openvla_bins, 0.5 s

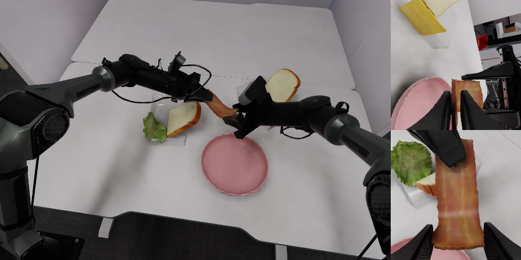R 104 -44 645, -66 -5 75, 58 -67 47, 46. L 33 -95 652, 90 25 36, 41 -21 -89, 9. Camera 674, 0 -55 -84

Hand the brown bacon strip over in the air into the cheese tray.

127 128 128 128 128 127 78 122 127 124 128 128 128 103
